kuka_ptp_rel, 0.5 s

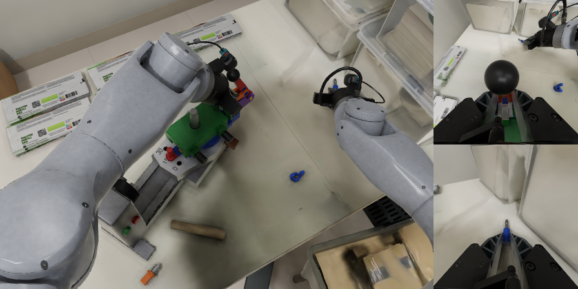R joints -92 -50 86 -80 61 18 -33, 474 -519 14, 65 -46 -60, -58 -82 0, 12. L joints 7 -98 15 -44 -70 35 -30, 513 -217 138, 15 -56 -82, -97 -24 -1, 22. Camera 117 23 809, 41 -21 -89, -47 -89 0

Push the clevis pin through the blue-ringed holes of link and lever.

R: PTP_REL {A1 -5.42, A2 3.66, A3 3.90, A4 -10.85, A5 3.34, A6 4.96, A7 -1.61}
R: GRIP(0.0)
L: PTP_REL {A1 0.06, A2 1.36, A3 -0.74, A4 -1.69, A5 -0.52, A6 -0.24, A7 0.85}
L: GRIP(0.0)
